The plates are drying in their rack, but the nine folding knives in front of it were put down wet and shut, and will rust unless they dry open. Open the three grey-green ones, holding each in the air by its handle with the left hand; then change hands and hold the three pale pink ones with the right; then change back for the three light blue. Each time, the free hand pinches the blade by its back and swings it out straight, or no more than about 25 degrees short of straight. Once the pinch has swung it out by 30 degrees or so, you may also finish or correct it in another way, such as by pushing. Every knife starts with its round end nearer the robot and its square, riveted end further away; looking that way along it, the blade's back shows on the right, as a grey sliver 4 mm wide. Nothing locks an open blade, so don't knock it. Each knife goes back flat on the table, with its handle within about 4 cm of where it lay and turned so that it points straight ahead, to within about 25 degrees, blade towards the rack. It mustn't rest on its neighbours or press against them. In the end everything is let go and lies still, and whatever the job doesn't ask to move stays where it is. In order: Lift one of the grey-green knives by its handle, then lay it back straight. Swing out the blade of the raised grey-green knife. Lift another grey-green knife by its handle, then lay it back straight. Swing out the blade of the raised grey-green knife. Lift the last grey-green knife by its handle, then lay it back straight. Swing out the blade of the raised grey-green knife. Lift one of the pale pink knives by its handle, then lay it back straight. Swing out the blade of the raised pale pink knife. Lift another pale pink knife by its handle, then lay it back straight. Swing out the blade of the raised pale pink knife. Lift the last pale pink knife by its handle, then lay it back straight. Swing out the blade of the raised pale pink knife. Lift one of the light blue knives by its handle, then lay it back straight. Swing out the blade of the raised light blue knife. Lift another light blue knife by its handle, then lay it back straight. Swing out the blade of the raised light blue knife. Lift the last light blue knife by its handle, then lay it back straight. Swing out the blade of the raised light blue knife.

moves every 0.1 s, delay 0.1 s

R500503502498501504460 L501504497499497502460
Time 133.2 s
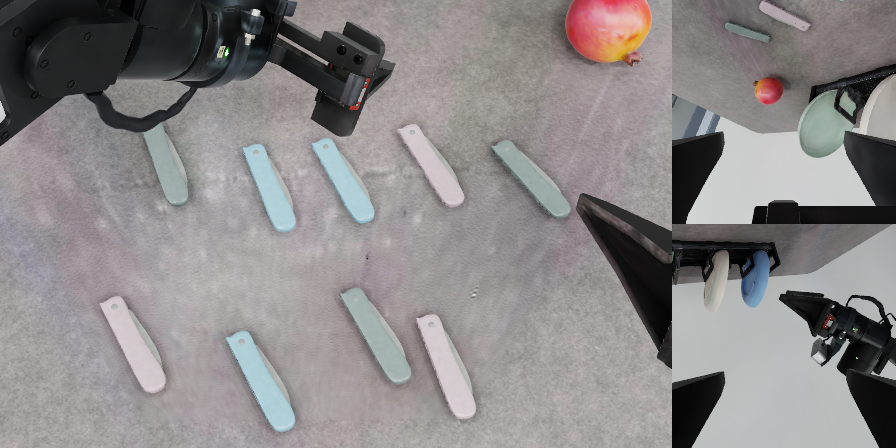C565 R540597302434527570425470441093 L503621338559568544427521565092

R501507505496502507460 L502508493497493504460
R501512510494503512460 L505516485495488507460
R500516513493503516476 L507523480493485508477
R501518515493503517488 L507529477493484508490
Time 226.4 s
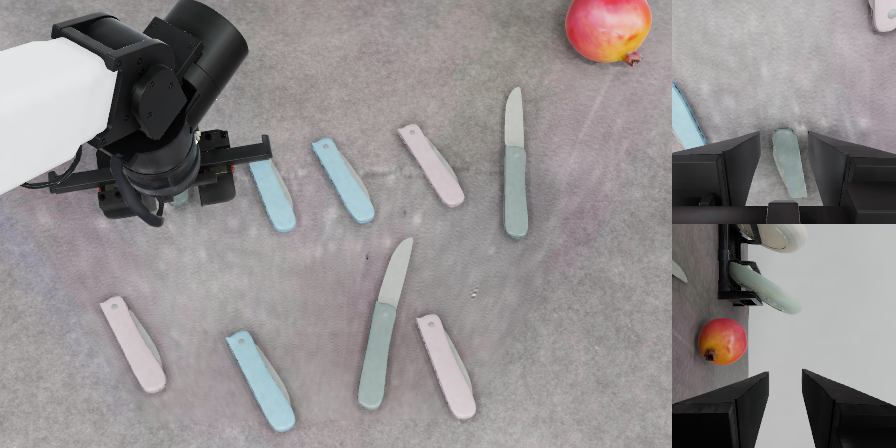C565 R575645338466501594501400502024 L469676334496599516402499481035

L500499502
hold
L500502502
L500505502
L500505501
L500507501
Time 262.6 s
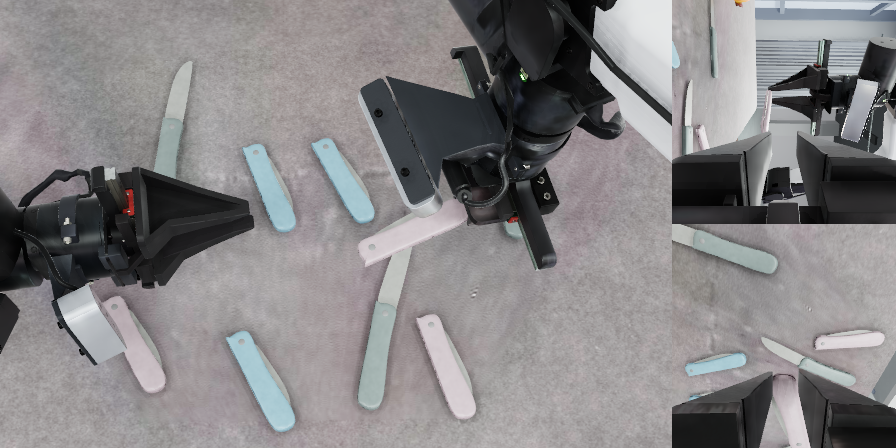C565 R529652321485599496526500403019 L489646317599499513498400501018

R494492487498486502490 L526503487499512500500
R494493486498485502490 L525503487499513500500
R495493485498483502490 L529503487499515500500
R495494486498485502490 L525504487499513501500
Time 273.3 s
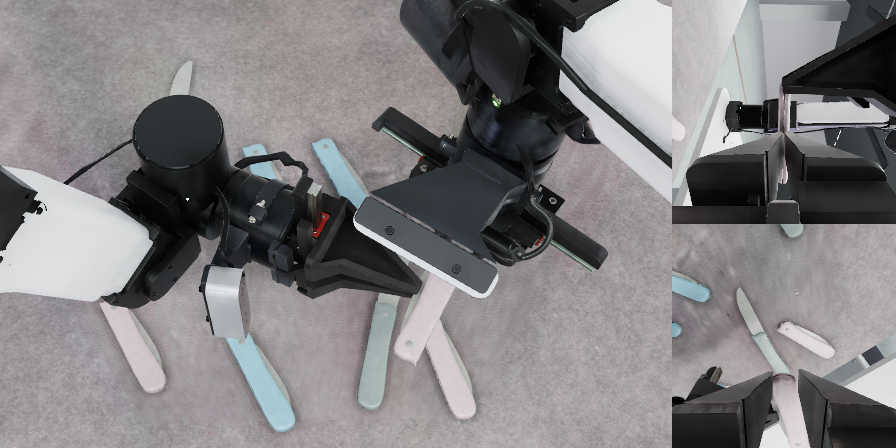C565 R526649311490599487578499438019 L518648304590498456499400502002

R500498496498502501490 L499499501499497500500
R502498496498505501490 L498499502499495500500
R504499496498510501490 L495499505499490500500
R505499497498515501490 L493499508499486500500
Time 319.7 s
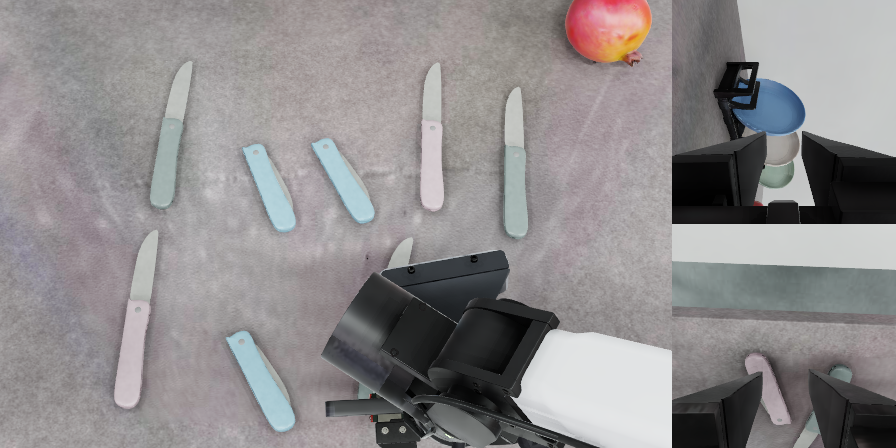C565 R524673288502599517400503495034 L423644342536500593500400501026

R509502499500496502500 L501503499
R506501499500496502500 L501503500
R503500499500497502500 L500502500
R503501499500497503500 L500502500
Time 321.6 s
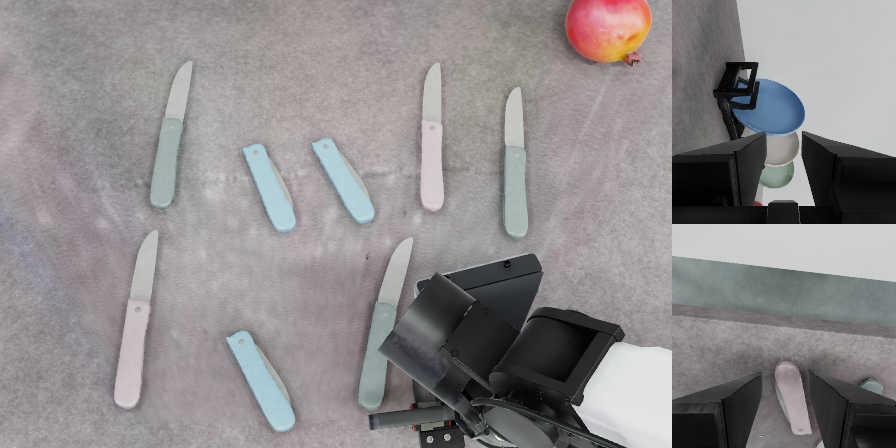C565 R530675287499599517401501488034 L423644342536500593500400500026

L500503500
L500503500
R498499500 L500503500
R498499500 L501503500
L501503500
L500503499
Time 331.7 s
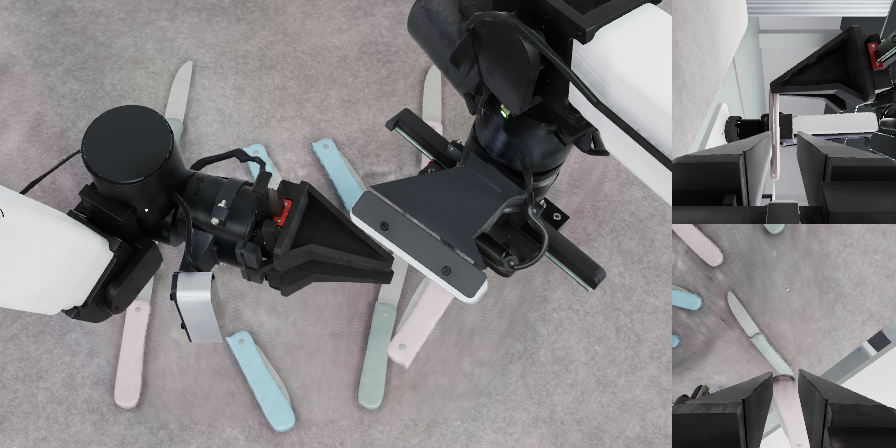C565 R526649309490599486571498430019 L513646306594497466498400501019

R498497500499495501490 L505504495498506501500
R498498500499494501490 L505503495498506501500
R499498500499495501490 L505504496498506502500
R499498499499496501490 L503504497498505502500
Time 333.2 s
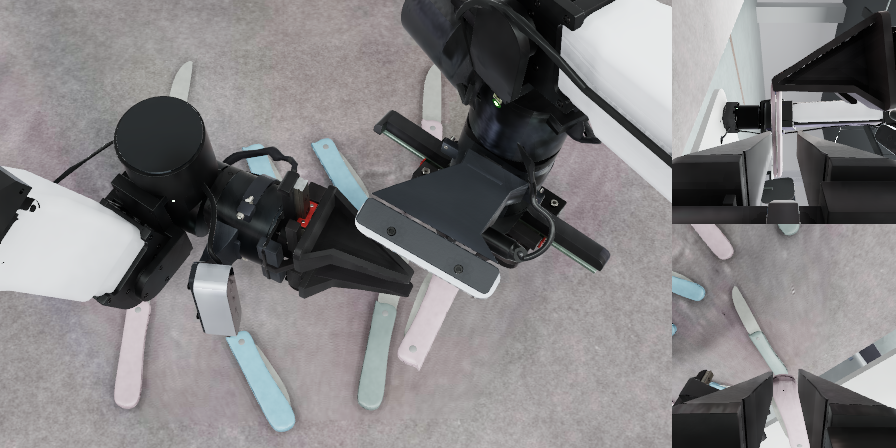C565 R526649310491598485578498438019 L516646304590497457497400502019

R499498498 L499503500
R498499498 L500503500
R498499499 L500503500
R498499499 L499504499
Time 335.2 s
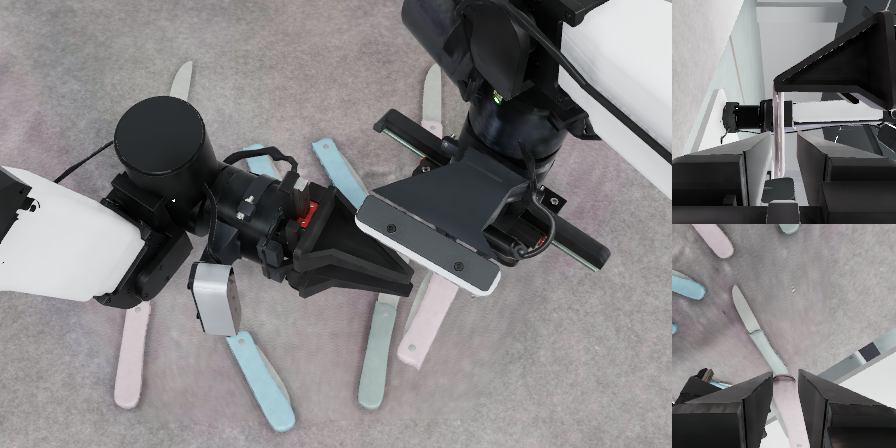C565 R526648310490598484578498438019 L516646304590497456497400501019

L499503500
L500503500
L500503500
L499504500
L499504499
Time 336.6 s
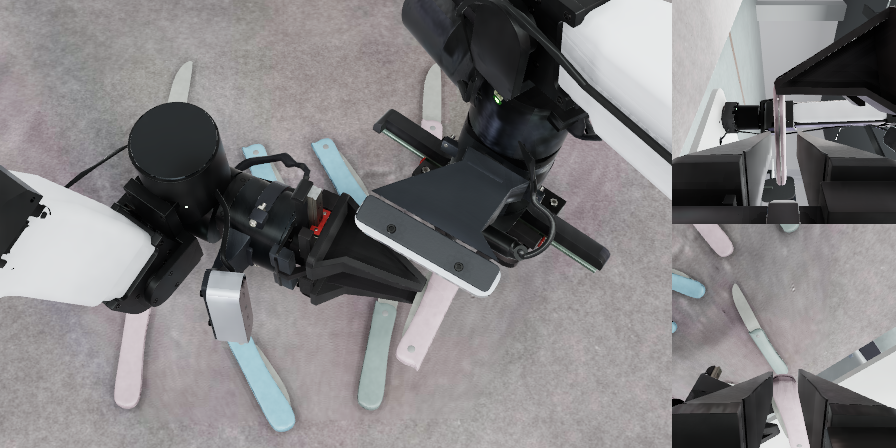C565 R526648310490598484578498438019 L519647303590497456497400501019

L500504500
L500504500
L500504501
L500504501
L500504501
L500504501
L500504501
L500504501
L500504500
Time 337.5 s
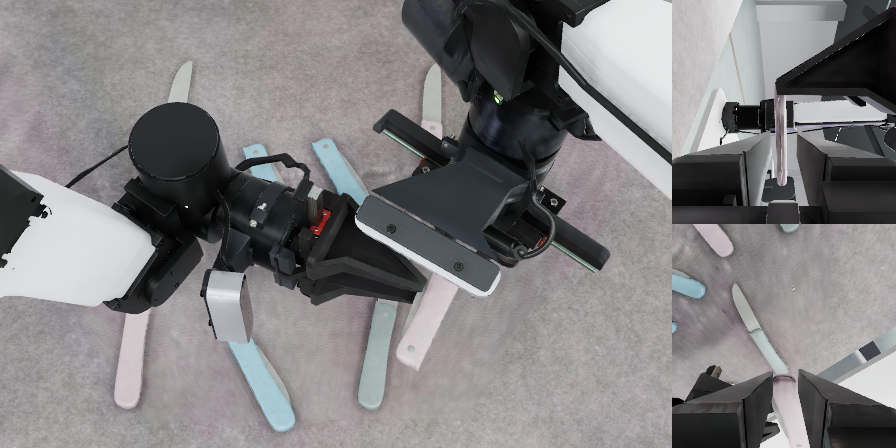C565 R526648310490598484578498438019 L519647303590497456497400501019

L500503500
L500502501
hold
hold
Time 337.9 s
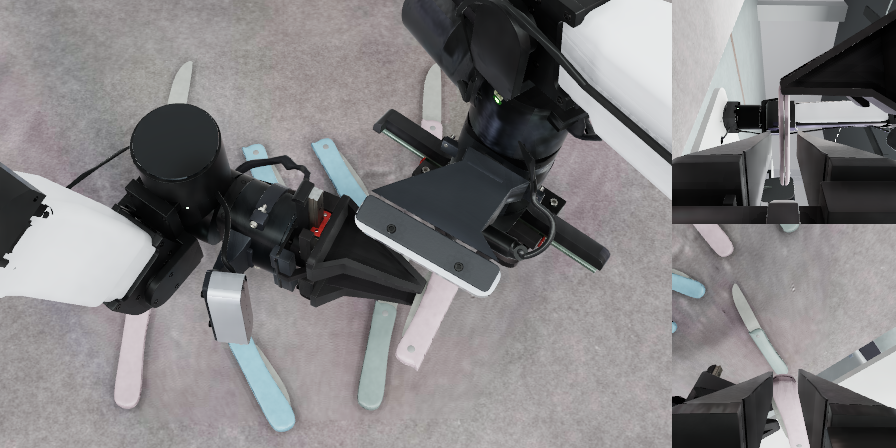C565 R526648310490598484578498438019 L519647303590497456498400502019

hold
hold
hold
L500501500500499501482
L500500500500499501482
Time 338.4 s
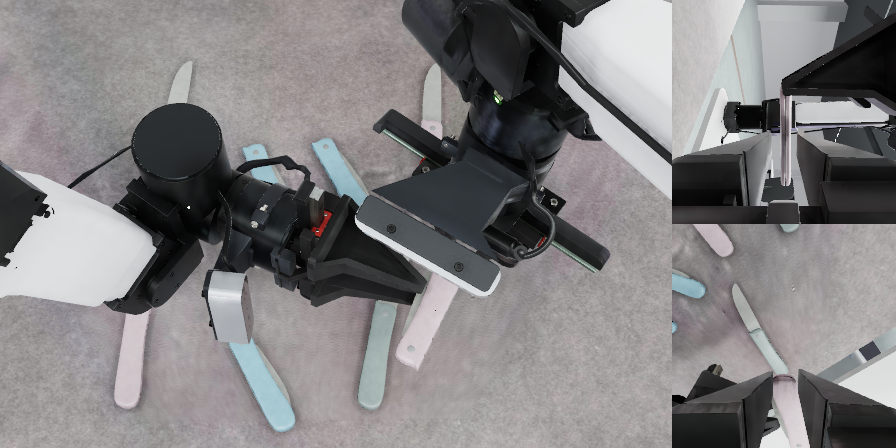C565 R526648310490598484578498438019 L519648303590497456498400502013

L500499500500499500495
hold
hold
hold
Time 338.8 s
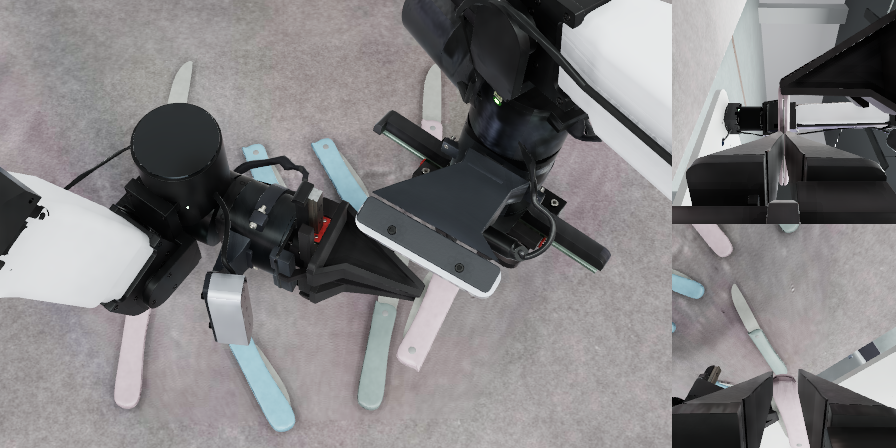C565 R526649310490598484578498438019 L519648303590498457498400502002

R500499500500502500490 L499500501499498500500
R501499500500505500490 L498500502499495500500
R504499501500511500490 L495500505499490501500
R506499501500515500490 L493500507499486501500
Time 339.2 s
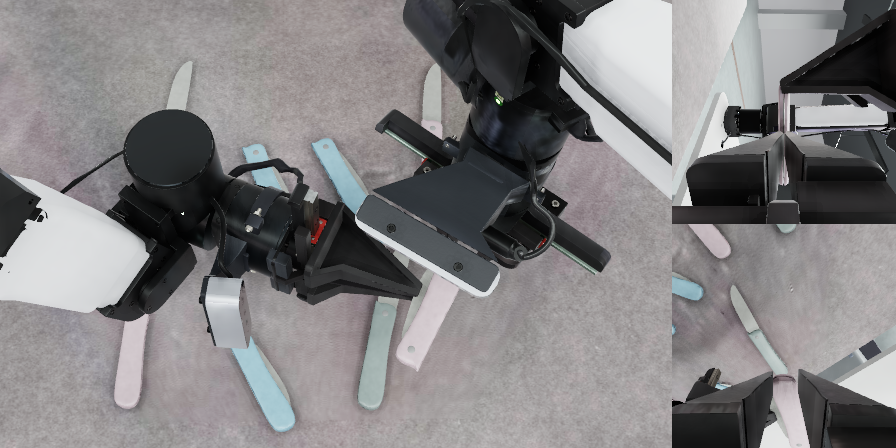C565 R527648310490598484576497435019 L518648303592497461498400502002

R507500500500519500490 L491501508500483501500
R507500500500521500490 L490501508500481501500
R506500499500522500490 L489500509500480500500
R506500499500522500490 L489500509500480500500
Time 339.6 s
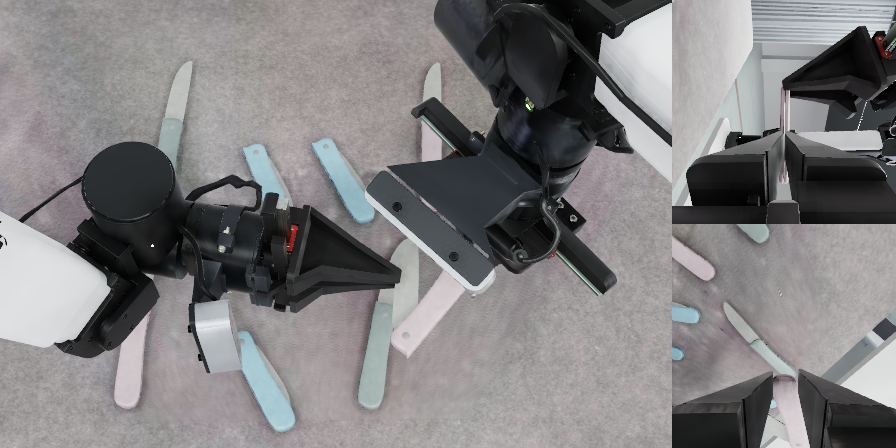C565 R529648310487598487560497420019 L514648306599498483499400503001

R505500498500522500490 L489499508501481500500
R504499497500523500490 L490499507501481500500
R504500496500523500490 L490499507501480500500
R503500496500523500490 L490499507501480501500
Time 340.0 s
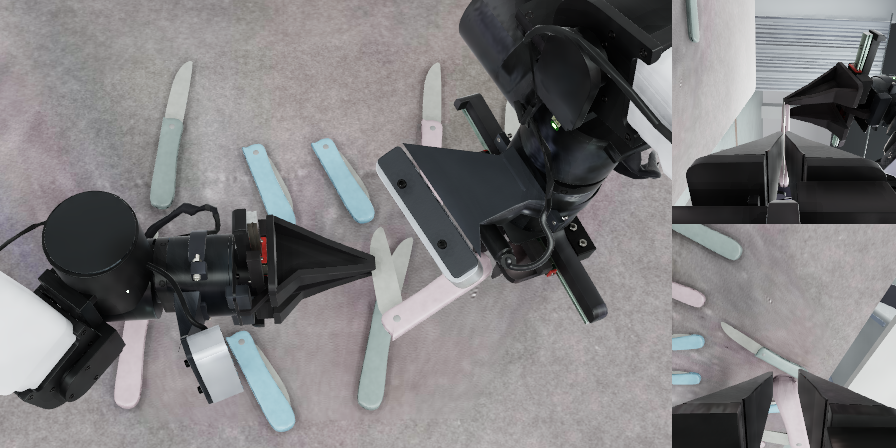C565 R531648308485599492536497407019 L510648309600499509499400504001

R501499496500522500490 L490498507501480501500
R500500496500522500490 L490498507502479501500
R499500496500523500490 L490498505502479500500
R498500496500523501490 L490498505502479500500
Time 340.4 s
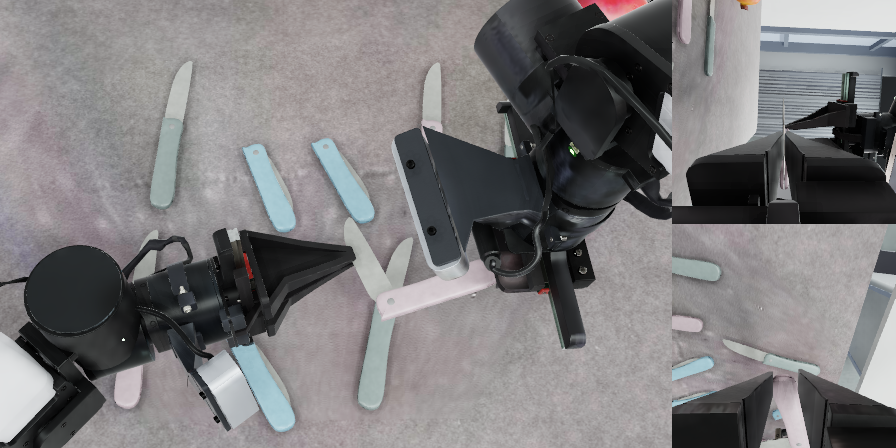C565 R533648306485599496509497400019 L506648311594501535499400505001

R497500496500523501490 L490497505502480501500
R496500496500522501490 L490497505502480501500
R494500496501522500490 L490497505502480501500
R494500496501523500490 L490497505502479501500
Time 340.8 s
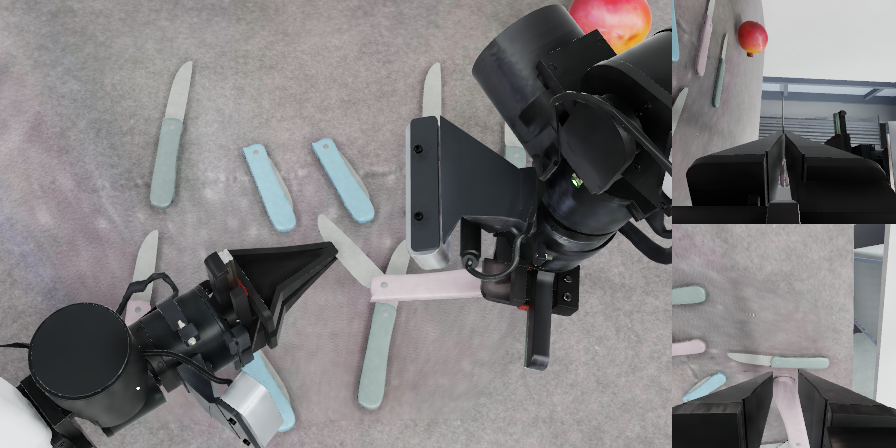C565 R532648304485599500481497402019 L503648312582502558499400505001

R493499496501522501490 L491497504502480501500
R492500496500520501490 L492497504502482501500
R493500498500515501490 L494497503502487501500
R493500499501513501490 L494497503502488501500
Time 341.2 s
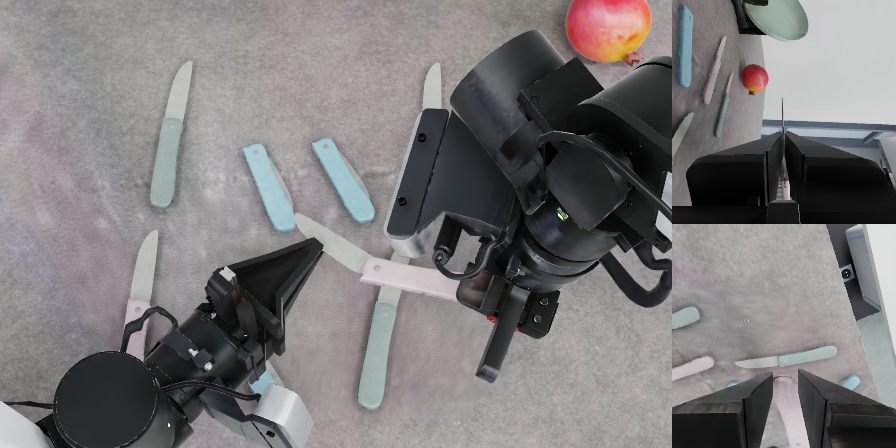C565 R530648302487599504457498410019 L500648313566502575499400504001

R493500498501514501490 L495497502502487501500
R494500499501512501490 L496498502502489501500
R495500499501509501490 L496498502501492501500
R496500500501504501490 L497497501501496501500
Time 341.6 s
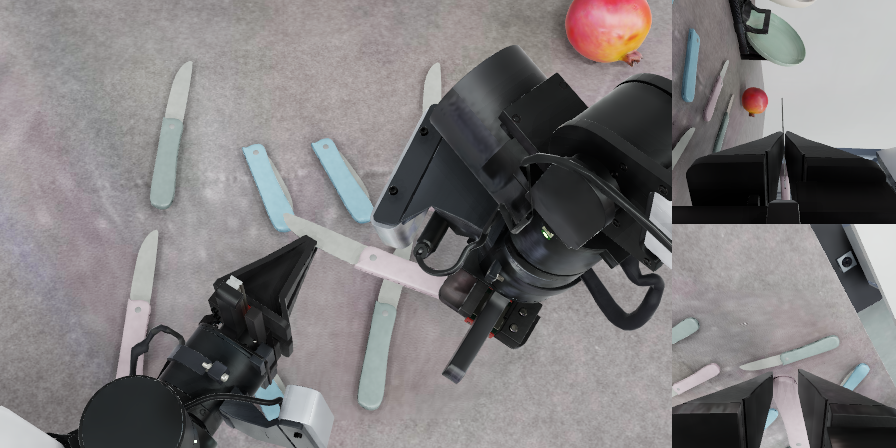C565 R529648301488599507444499417019 L499648313555502584499400503001

R497500501 L498498501
R498500502 L498498501
R498500502 L499498500
R498500501 L499498501
R498500502 L499498501
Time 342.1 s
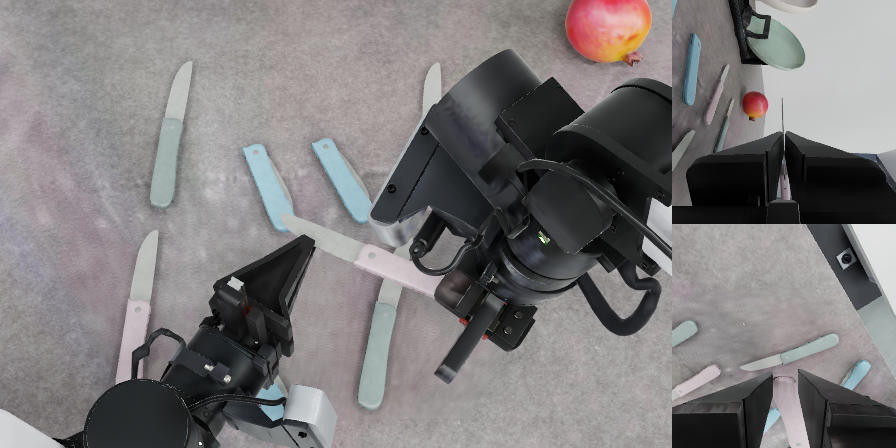C565 R528648301488599507442499419019 L499648313553502585499400503001

R498500502 L499498501
R498500502 L499498500
R498500502 L499498500
R498500501 L499498500
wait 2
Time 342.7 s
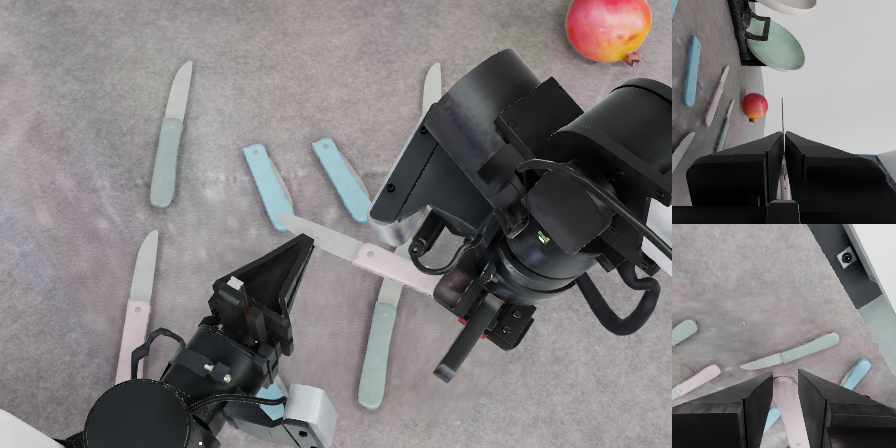C565 R528648301487599507442499419019 L499648314552502585499400503001

hold
L500499500501500500526
L500499500501500500526
L500498500501500499517
R502500502 L500497500
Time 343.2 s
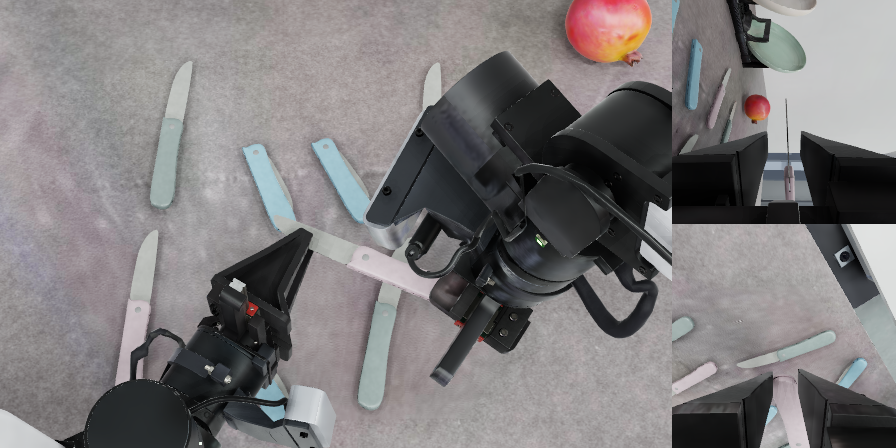C565 R527648300486599507443498418019 L498649314552503585502400502025

R502500503 L501496500
R502500502 L501496500
R502500502 L501496500
R501500502 L497496494
R501500502 L494496489
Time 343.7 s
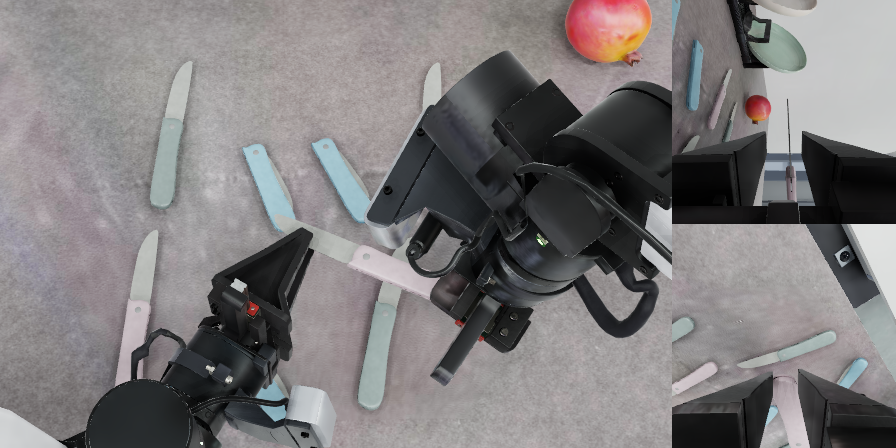C565 R527648301486599507442498418019 L498649313552503585502400502026

R501502500501505499490 L495494490500498497500
R501503498501509499490 L497492495501495497500
R501506495500515499490 L495493495494492493500
R500510493501520499490 L492494493487491490500
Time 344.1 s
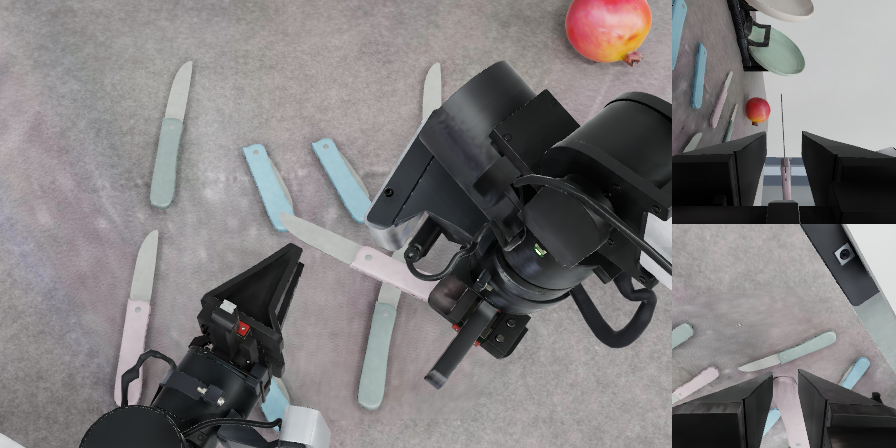C565 R527649299487599508437498422019 L496648310548503588501400503026

R500514492501522499490 L488496492483490488500
R499516492501523500490 L485500493481490488500
R500517493501523500490 L483503495481490488500
R500518495502523499490 L482504496482489488500
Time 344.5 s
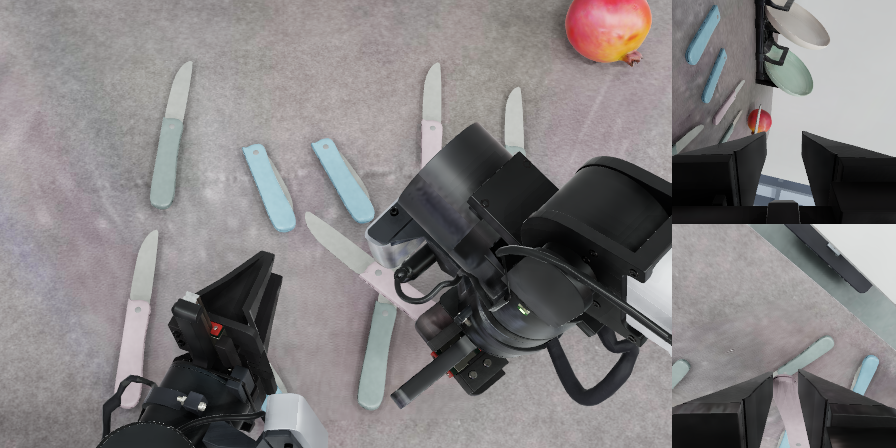C565 R527654294490599510420498440019 L491646308538515591487403521026

R500518496502523499490 L482504497482488488500
R500518496502523499490 L482504498482488488500
R500519496502523499490 L482505499482488488500
R500519496502523499490 L482505500482487488500
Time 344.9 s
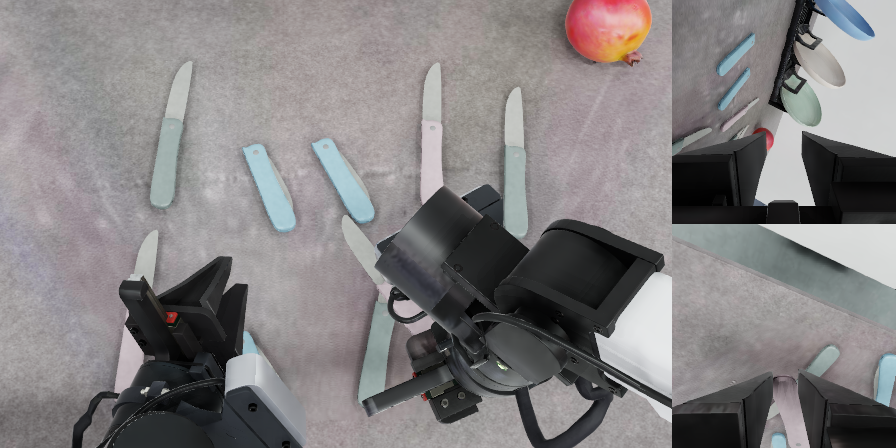C565 R526662291494599512407499463019 L484647307527531591470413538026

R501519497502523499490 L483505501483487488500
R501519497502523499490 L483505501483488487500
R501518498502523498490 L484506501483488487500
R501516499502523498490 L485505501483488487500
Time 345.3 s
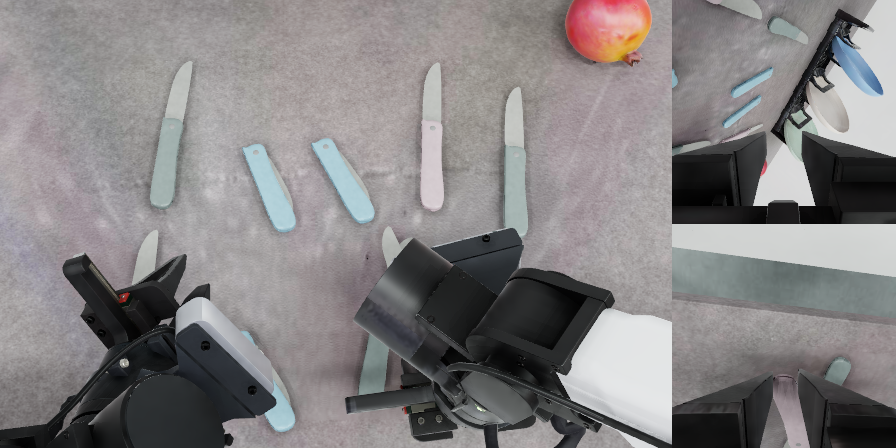C565 R526669288498599512401500490019 L477648307517547587453426549026

R502512500503522498490 L486505501483489488500
R503509501503520498490 L486504502484489488500
R504507502502516498490 L486504502484489488500
R504505502502512498490 L487504502484489488500
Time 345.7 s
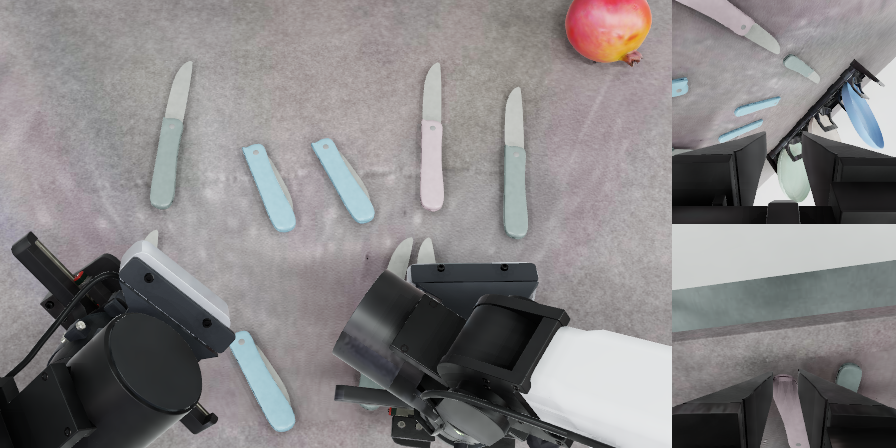C565 R525674286502599513401500514019 L470651309511562578437444554026

R504505503502508498490 L488504503484489488500
R504506503502505498490 L488504503484489488500
R504508503502503498490 L488503503485489488500
R504507503503502498490 L490503502486490489500
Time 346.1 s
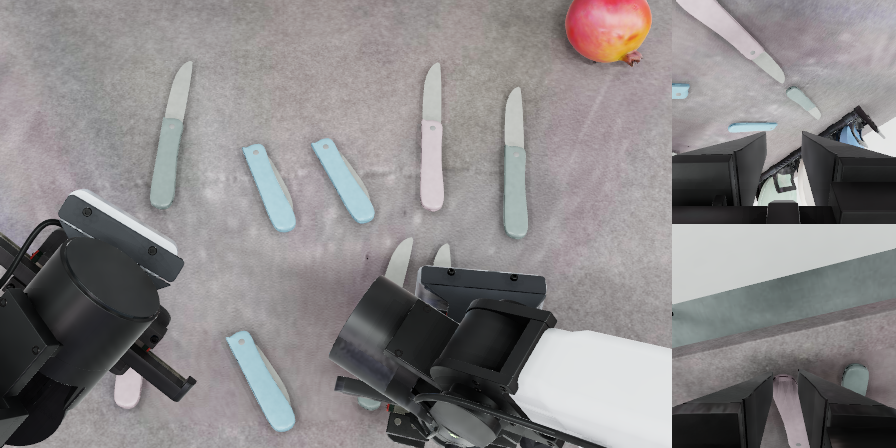C565 R525676286503599512403500523019 L463653310508576565423464552026

R504505503503501498490 L495501501490493491500
R504504504502501497490 L497501501491494492500
R504503504502501497490 L497500503491493492500
R504503503502501498490 L497500503491493492500
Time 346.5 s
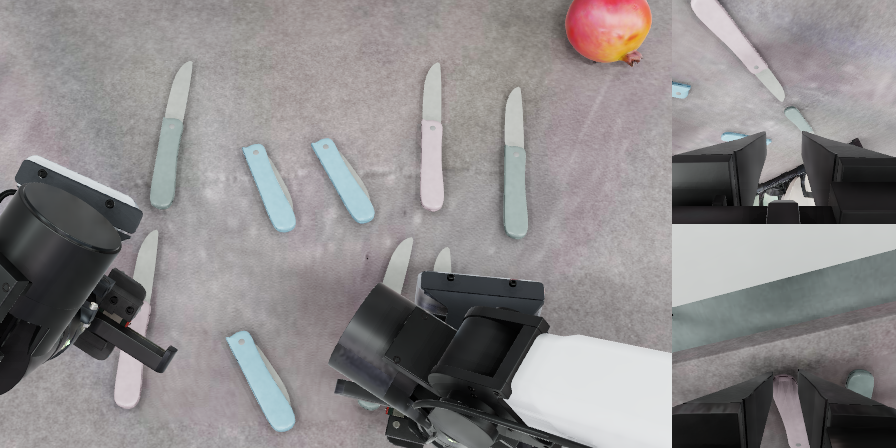C565 R525678286503599513403500523019 L460654311509584554415478548026

R503502502 L499499501495496494500
R504502502 L499499501493495493500
R504502501 L498499502491493492500
R504502501 L500498502494495493500
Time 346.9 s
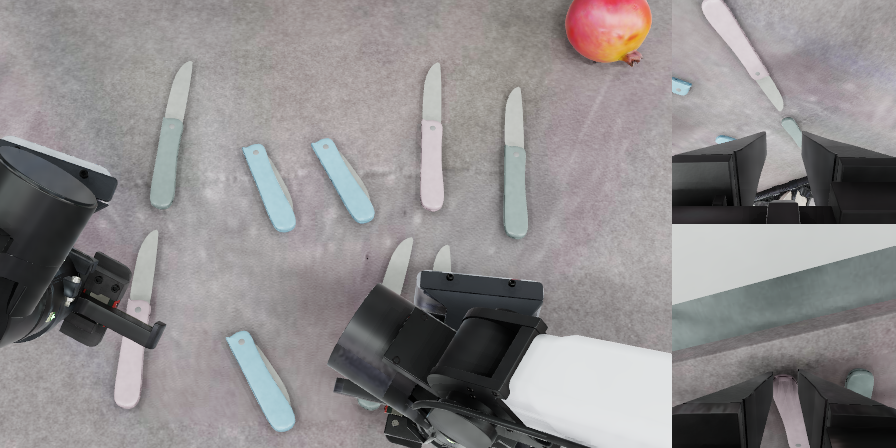C565 R525679286503599514403500524019 L457655311511588546410489542026

R504502501 L501498501495496495500
R504502501 L501498502495496495500
R505502501 L501498502496497495500
R505501501 L502498501498498496500
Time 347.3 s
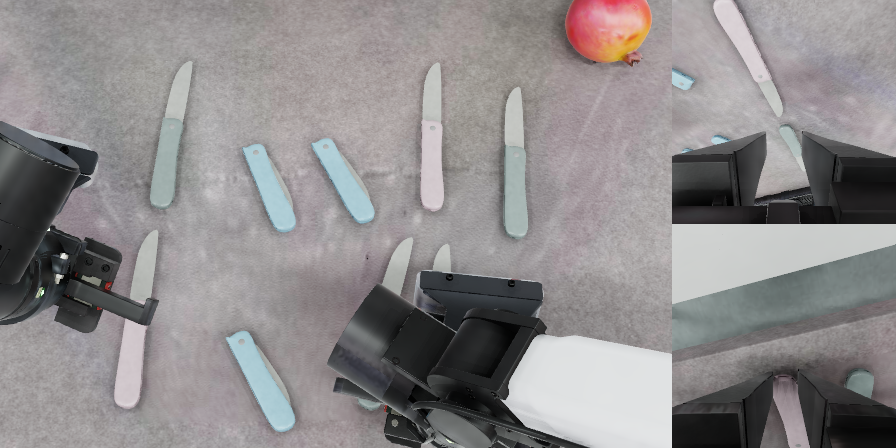C565 R525679287503599514403500524019 L456656311512591540407496537026

R504501500 L503497501500499497500
R504501501 L503496502
R504501501 L503496502
R504501501 L503496502
R504501501 L503497502
R504501501 L503497502
R503500500 L503496502
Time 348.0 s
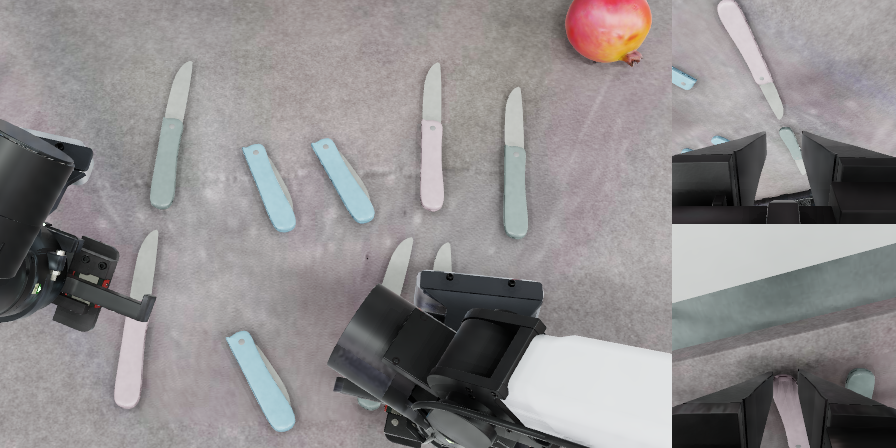C565 R525679287503599514403500524019 L456656311513591538407498536026

R502500500 L503496502
R502500500 L503497502
L503497502
L503496502
L503496502
L503497502
L503497502
L503496502
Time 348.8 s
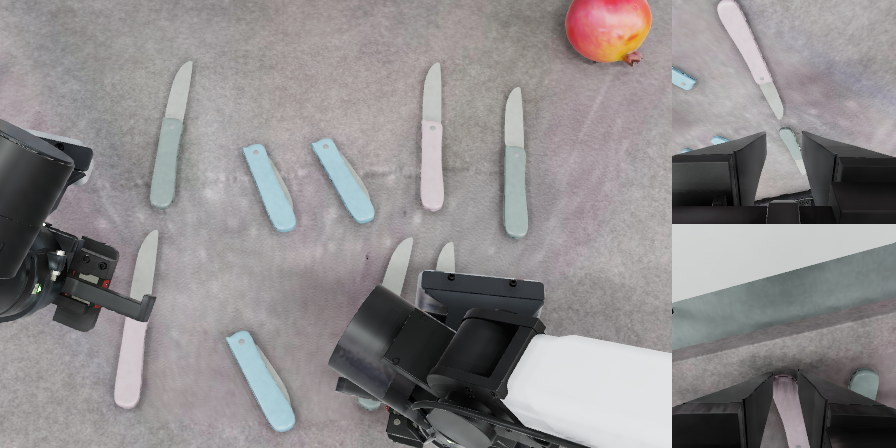C565 R526679287504599514403501524019 L456656311513591538407498536026

L503496502
L503497502
L503497502
L503496502
L503496502
L503496502
L503496502
L503496502
L502498502
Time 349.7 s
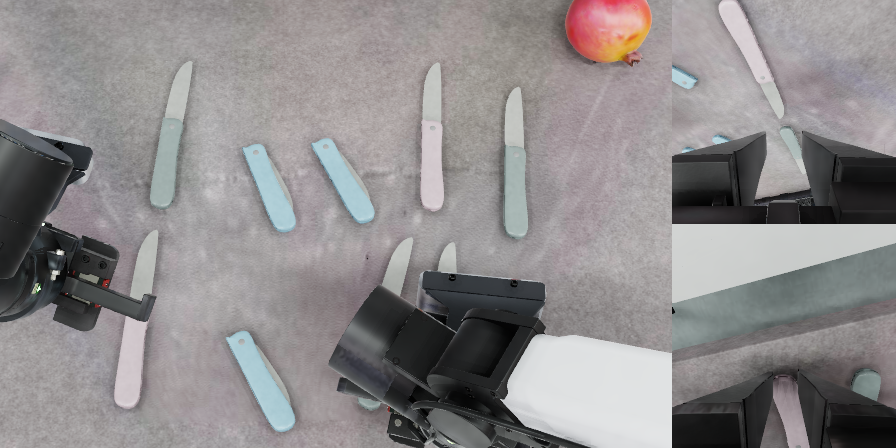C565 R526679287505599514403501524018 L457655311514591539407499536026

L501499502
L501499501
L502499501
L502499501
R500500500500500500517 L507501504499497500510
R500500500500499500517 L512503506498494501510
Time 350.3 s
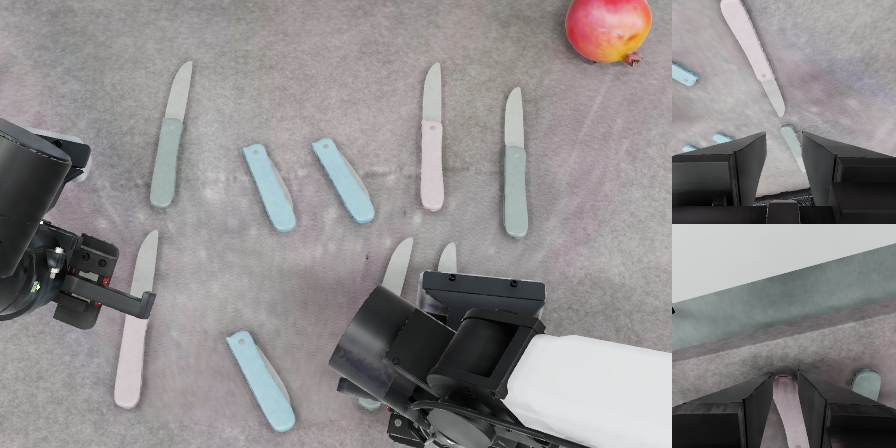C565 R526679287505599514403501524020 L457655312514591538406500535028

R500493500500499500513 L520508510496490502505
R500487500 L526511514495487502500
R499489500 L517508509497490501500
R499493501502501502500 L517508509497490501500
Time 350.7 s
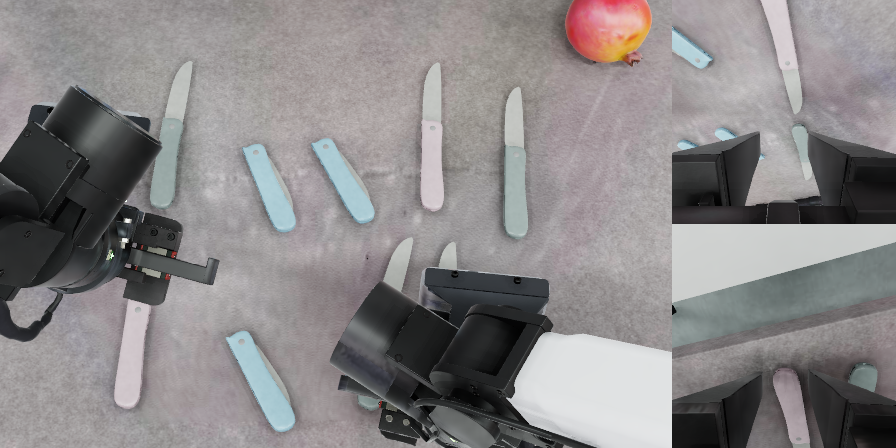C565 R526677287505599514403501524034 L465658315509593534403500525035

R499494502503502505500 L524511513496490501500
R499494502504502506500 L526513513496490501500
R498492506505502509500 L525514512496489502500
R498490510507503512500 L526515514496489502500
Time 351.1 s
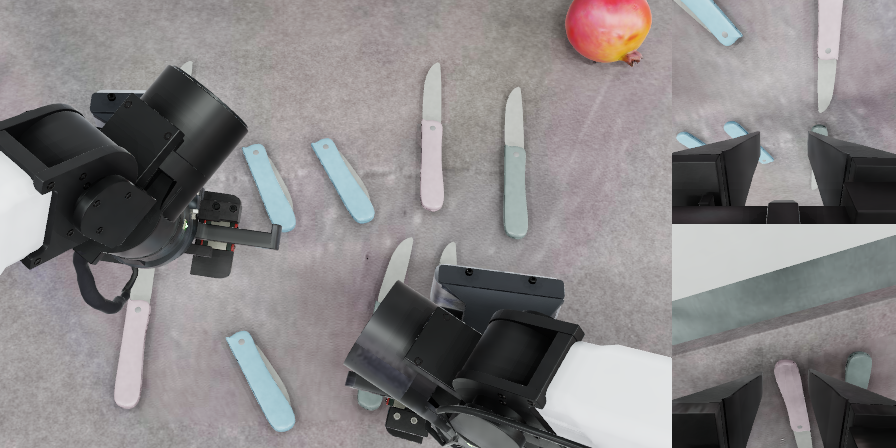C565 R526674287500598518404495526034 L475662320505595530401501514035

R497489510507503513500 L524516512496490502500
R497487514508503515500 L523517511495488502500
R497484519509504517500 L525518512494486502500
R496488514506502512500 L515514507496490501500
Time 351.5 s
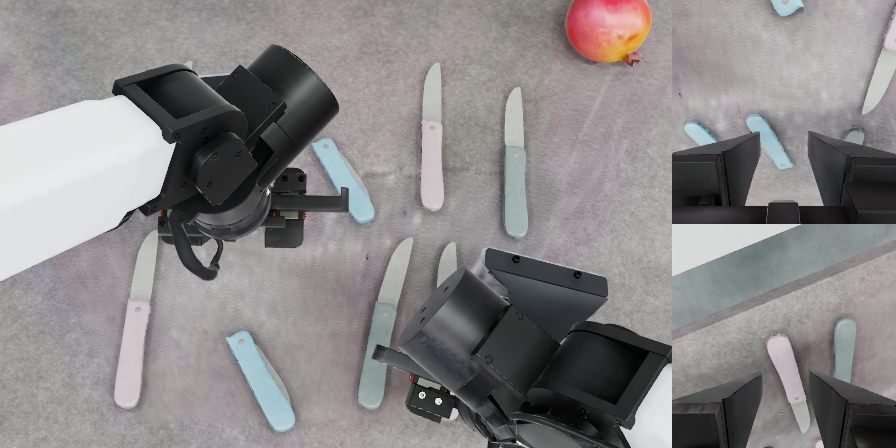C565 R527670292486595528408477531034 L486668326501597525400501500035

R495488514507501512500 L509513503496491501500
R496486518508502515500 L511513504495490501500
R496482524511503519500 L510514503495491501500
R495481525512503520500 L505513499495493501500
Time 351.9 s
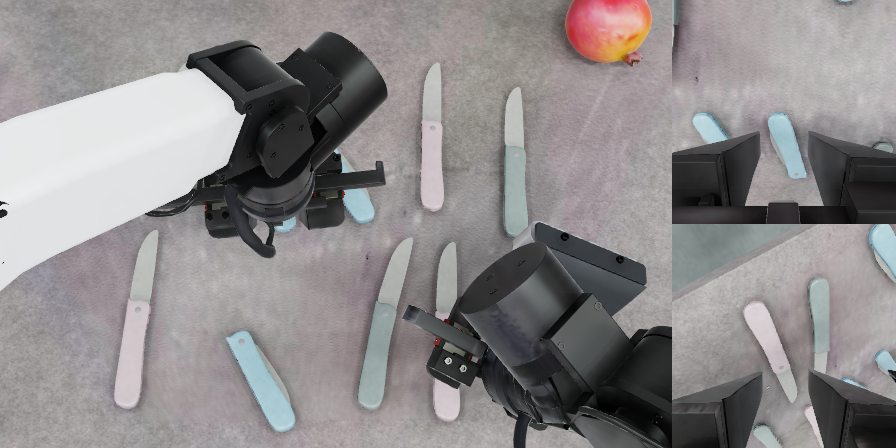C565 R528666298472588539416458534034 L492672329498598520401501487035

R495481525512503519500 L502509499497495501500
R495480525512503519500 L500507499498497501500
R495479526513502519500 L498505498
R496478526513502520500 L498504498
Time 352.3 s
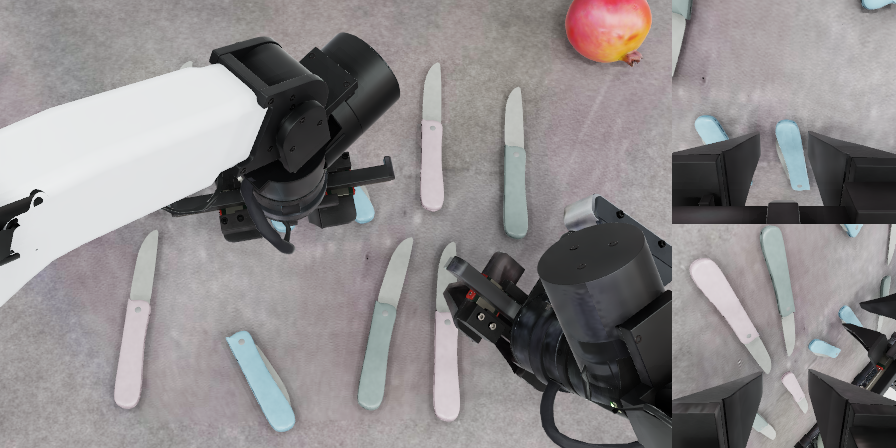C565 R528661307458574552430437533034 L493674329498598517402501481035

R496477526514502520500 L498504498
R495477526514503520500 L498504498
R495477526514503520500 L498504498
R496476526514503520500 L498504499
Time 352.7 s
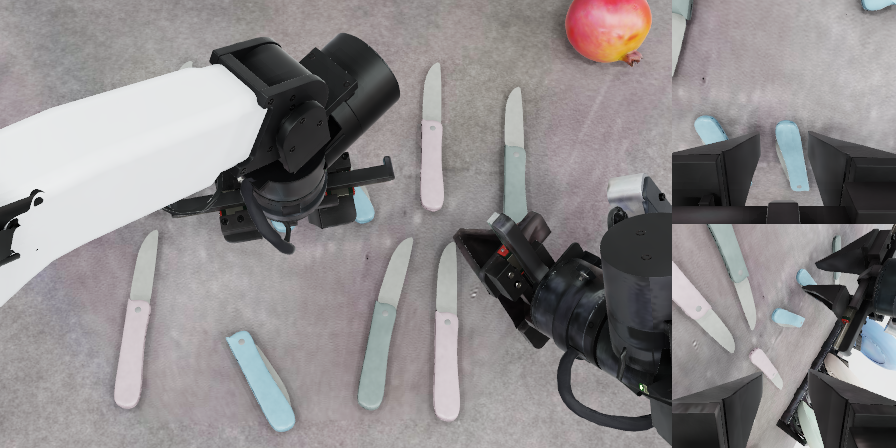C565 R529656317447555565449419528034 L493675329497598517402501481035

R497475526514503520500 L498503499
R497475524514502518500
R496478516511501513500
R497480512511500513500
